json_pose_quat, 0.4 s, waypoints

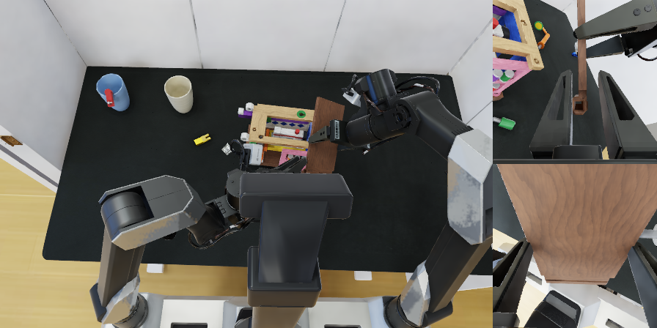R 336 -133 225, 13 54 -83, 5 -84 -54, 82. L 286 -64 236, 68 -72 -15, -38 -52 76, 25. Camera -30 40 968, 39 1 -92, 1 -100 -1
{"right": {"position": [0.336, -0.133, 0.225], "rotation": [0.281, -0.957, -0.005, -0.068], "gripper": 0.082}, "left": {"position": [0.286, -0.064, 0.236], "rotation": [0.488, 0.757, 0.026, 0.434], "gripper": 0.025}}

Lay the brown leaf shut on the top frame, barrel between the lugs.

{"right": {"position": [0.335, -0.131, 0.228], "rotation": [0.285, -0.956, -0.006, -0.073], "gripper": 0.040}, "left": {"position": [0.318, -0.098, 0.232], "rotation": [0.492, 0.752, 0.028, 0.437]}}
